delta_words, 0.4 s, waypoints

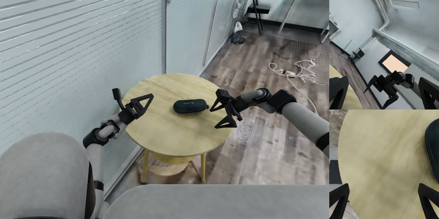R 211 515 449, -70 71 -2, -3 0 100, 90. L -55 416 467, 78 -41 48, 8 -70 -71, 89. Base. Camera 610, 0 72 70, 100 0 0

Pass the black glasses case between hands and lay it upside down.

R right 0 tipaway 0 close 1 L right 0 tipaway 0 B520498506
